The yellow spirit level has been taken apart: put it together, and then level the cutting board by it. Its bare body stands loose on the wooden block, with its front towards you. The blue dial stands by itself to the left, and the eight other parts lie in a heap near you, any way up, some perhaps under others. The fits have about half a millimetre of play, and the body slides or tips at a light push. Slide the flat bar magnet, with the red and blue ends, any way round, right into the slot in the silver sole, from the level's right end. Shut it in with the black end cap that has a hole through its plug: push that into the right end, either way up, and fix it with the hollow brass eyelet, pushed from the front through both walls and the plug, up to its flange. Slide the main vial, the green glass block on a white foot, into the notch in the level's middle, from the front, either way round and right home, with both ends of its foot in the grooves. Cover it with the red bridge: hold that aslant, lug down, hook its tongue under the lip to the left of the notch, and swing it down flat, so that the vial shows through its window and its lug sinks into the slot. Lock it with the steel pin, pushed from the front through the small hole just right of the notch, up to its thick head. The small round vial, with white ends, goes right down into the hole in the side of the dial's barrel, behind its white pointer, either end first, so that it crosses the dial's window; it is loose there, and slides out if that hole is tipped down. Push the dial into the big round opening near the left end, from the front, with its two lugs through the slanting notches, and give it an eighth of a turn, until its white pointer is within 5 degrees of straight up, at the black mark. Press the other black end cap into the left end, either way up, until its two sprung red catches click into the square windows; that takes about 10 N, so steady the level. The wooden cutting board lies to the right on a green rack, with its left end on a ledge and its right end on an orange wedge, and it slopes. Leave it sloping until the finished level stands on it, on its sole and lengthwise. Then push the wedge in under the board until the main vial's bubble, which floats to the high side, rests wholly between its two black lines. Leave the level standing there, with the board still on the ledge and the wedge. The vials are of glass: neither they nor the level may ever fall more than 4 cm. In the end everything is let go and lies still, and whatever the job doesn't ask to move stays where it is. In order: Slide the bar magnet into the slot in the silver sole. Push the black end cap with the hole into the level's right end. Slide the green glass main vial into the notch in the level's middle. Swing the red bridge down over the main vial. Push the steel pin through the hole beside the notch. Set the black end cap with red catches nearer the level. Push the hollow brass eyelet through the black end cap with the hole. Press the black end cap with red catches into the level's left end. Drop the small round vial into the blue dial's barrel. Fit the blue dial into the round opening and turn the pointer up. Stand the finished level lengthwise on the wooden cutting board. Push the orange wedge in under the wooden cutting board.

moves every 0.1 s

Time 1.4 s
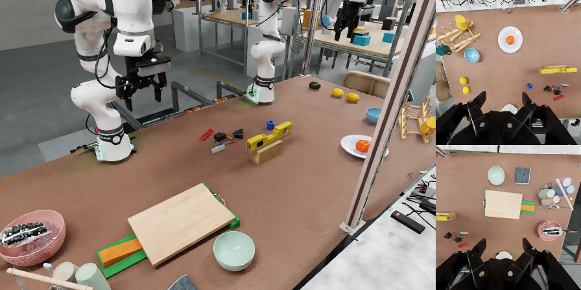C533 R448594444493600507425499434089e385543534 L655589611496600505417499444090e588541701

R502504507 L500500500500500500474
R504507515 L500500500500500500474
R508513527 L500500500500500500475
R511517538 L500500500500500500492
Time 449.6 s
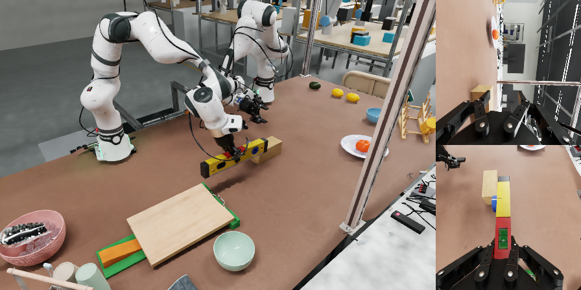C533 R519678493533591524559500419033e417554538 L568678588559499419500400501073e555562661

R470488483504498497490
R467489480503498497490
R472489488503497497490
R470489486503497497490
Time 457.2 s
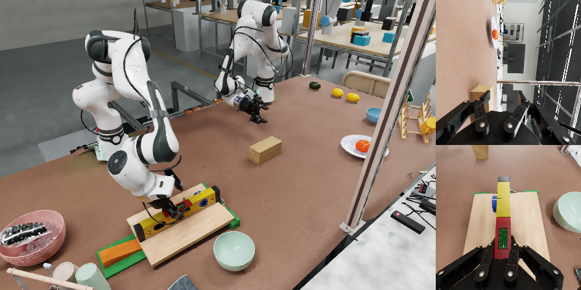C533 R466698435538588528556502417033e416566509 L568677588559499419500400502073e555562661

R498504500
R498504500
R497504501
R497503501
R497503501
R498503501500500501535
R498502501500500500535
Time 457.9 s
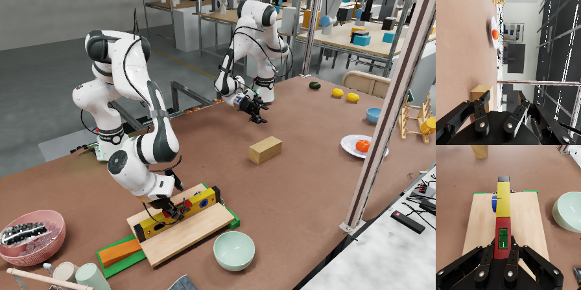C533 R466698435538588527556501417037e416566509 L568677588559499419500400502073e555562661

R498502501500500500535
R499500502501500500527
R500500504501499500514
R501499504
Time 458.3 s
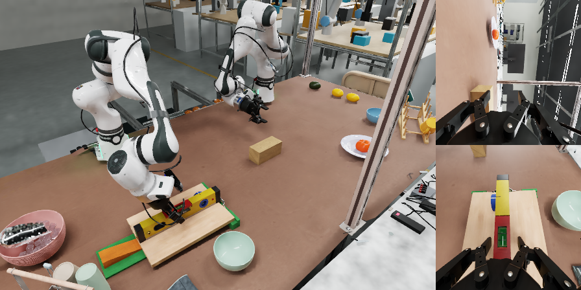C533 R466698434538589526556501417068e416566508 L568677588559499419500400502073e555562661

R499496503
R498493502
R495486499
R492479497
R487468494
R483460493
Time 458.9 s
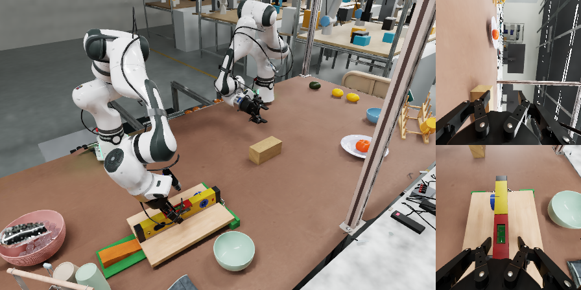C533 R465695432539589525555499416068e415564509 L568677588559499419500400502073e555562661

R473457489501498503500
R465458486500498505500
R459467482499499508500
R457477481498500510500
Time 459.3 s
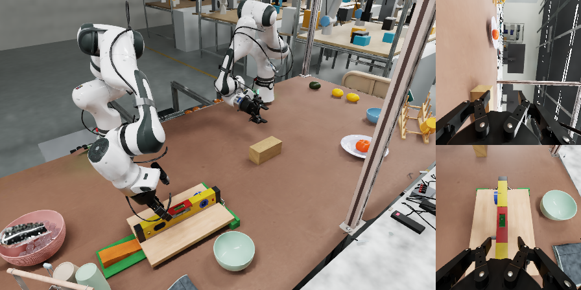C533 R457686426537590522556497417068e411561510 L568677588559499419500400501073e555562661

R457485481498500511500
R457490481497500512500
R457492479497500512500
R456492476496500513500
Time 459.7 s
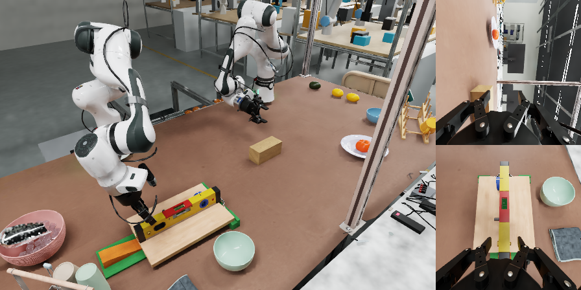C533 R443684418529594517557498418068e409560510 L568677588559499419500400501073e555562661

R467493482497500511500
R467494481497501511500
R464495478496501512500
R458496474495501513500e498502495
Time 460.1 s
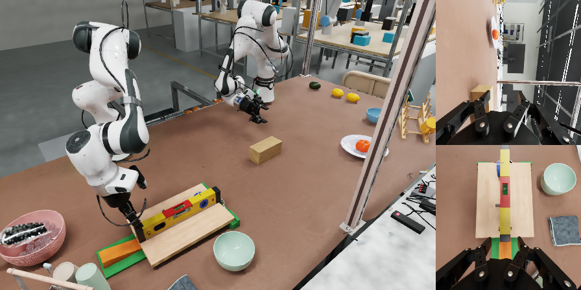C533 R434682413522597512557497418068e408560509 L568677588559499419500400501073e555562661

R466497479496501511500e498502495
R465497478497501511500
R464497477496501512500
R460497473495501513500
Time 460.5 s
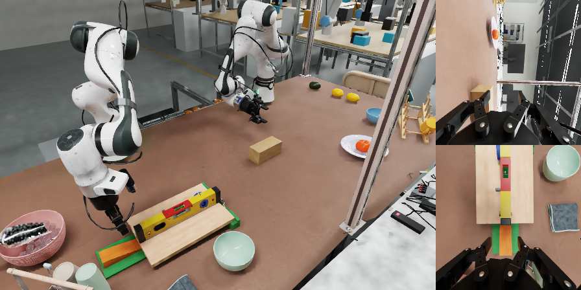C533 R424682406515599506557497418068e406560508 L568677588559499419500400501073e555562661

R467497478497501512500
R467502478497501512500
R468506478497501511500
R468508478497501511500
